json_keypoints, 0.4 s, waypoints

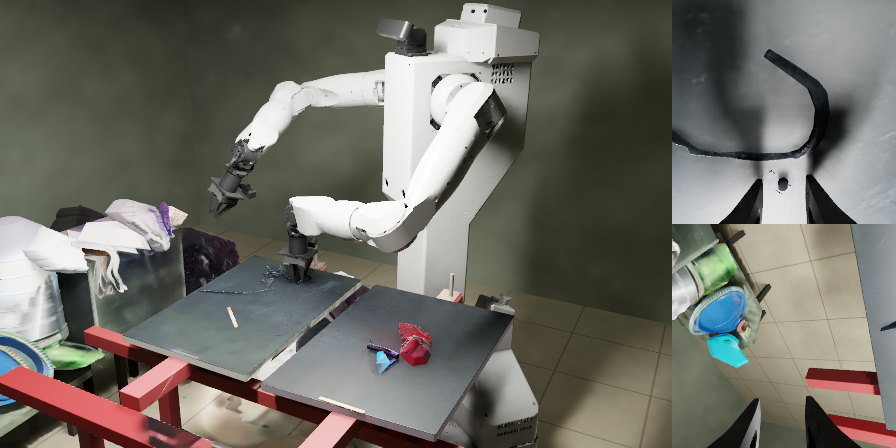R 651 -170 207, 45 -19 -87, -31 88 -35, 24. L 432 -24 17, -1 0 -100, -78 62 1, 23. Camera 949 1773 875, -31 -89 -34, -94 33 0
{"right": {"points": [596.9, -147.7, 311.6, 657.5, -189.9, 214.4, 643.6, -150.6, 198.8]}, "left": {"points": [432.9, -24.5, 136.9, 415.3, -10.5, 17.0, 449.0, -37.4, 16.7]}}

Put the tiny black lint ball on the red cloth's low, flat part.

{"right": {"points": [597.3, -147.7, 311.0, 657.4, -190.4, 213.7, 643.2, -150.6, 197.9]}, "left": {"points": [432.7, -23.8, 126.9, 414.9, -10.0, 6.9, 449.4, -37.8, 6.8]}}
